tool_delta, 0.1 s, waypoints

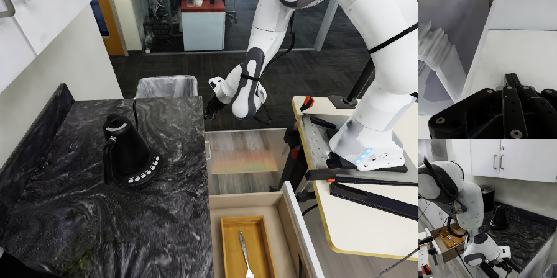R -18 717 807, -49 85 17, -5 17 -98, 1. Camera 847, 0 74 68, 100 0 0

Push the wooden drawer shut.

R488505516500499499499
